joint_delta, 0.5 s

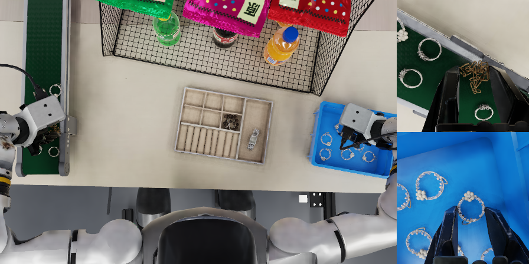R joints -47 -87 83 37 45 -19 61, 228 -341 15, 15 31 -94, 90 -43 0, 26. L joints -72 106 -84 3 -41 18 -67, 218 321 101, 12 -23 -97, -86 -51 1, 27. Camera 142 14 866, 9 -1 -100, 0 -100 0

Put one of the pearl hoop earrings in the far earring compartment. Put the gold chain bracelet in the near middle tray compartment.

R500500500500500500500492 L413355605212490803561489
